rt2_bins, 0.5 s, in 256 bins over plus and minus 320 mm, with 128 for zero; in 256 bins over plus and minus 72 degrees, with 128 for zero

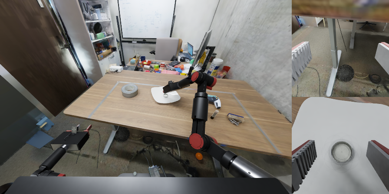R 681 -161 77, 62 24 -74, 37 -93 1, 55. L 441 409 -39, 94 0 -35, 0 -100 -1, 70. Base. Camera 104 0 514, 75 1 -66, 1 -100 -1

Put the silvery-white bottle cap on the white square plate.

1 128 128 128 128 128 128 51 128 128 128 128 128 128 0 128 128 128
